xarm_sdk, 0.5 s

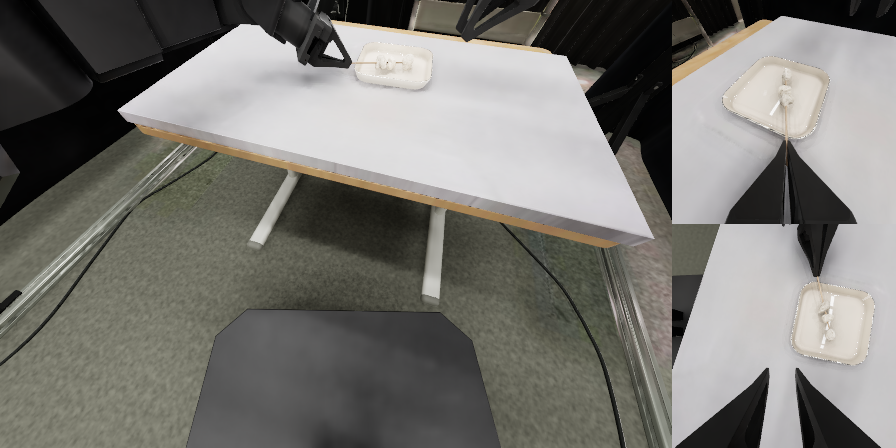R 632 -166 104, 1 48 -88, 100 -4 0, 29. L 703 11 28, 15 -81 -56, -98 -18 0, 1. Base. Camera 219 24 226, 51 0 -86, 2 -100 1
right.set_servo_cartesian([632.0, -166.0, 104.4, -179.7, -28.6, 87.6])
right.set_gripper_position(249)
left.set_servo_cartesian([703.3, 11.3, 28.4, 179.8, -55.9, -79.3])
left.set_gripper_position(10)
base.move(0.0, 0.0, 0.0)

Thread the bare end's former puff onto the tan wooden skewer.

right.set_servo_cartesian([632.0, -166.0, 104.4, -179.7, -28.6, 87.7])
right.set_gripper_position(257)
left.set_servo_cartesian([703.5, 10.7, 27.8, 179.7, -55.8, -79.2])
left.set_gripper_position(167)
